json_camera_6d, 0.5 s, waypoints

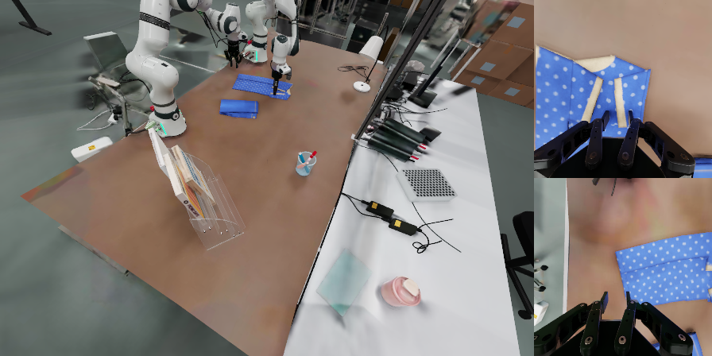R -236 -810 1490, -9 58 81, 93 33 -13, 40. L 57 -630 1510, -9 58 81, -7 81 -58, 40. Camera 869, 9 -58 -81
{"right": {"position": [-0.236, -0.810, 1.490], "rotation": [0.345, -0.745, 0.571, 0.934, 0.331, -0.133], "gripper": 0.040}, "left": {"position": [0.057, -0.630, 1.510], "rotation": [0.993, 0.112, 0.031, -0.073, 0.809, -0.583], "gripper": 0.040}}

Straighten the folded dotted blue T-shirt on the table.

{"right": {"position": [-0.236, -0.810, 1.489], "rotation": [0.348, -0.741, 0.575, 0.933, 0.331, -0.139], "gripper": 0.040}, "left": {"position": [0.056, -0.629, 1.511], "rotation": [0.993, 0.114, 0.032, -0.074, 0.808, -0.584], "gripper": 0.000}}
